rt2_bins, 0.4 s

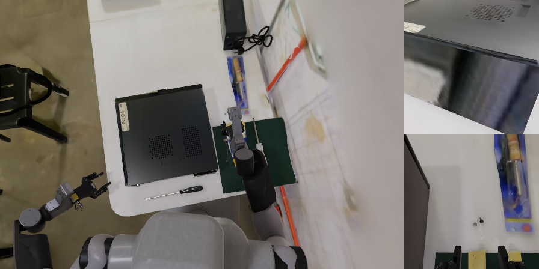R 439 -119 97, 68 13 -72, 18 -98 0, 42. L 187 368 100, 56 -64 -53, -76 -65 -2, 42. Camera 167 -18 1154, 20 1 -98, 5 -100 0

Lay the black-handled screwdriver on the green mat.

0 128 128 129 128 128 128 99 90 55 109 126 121 97 148
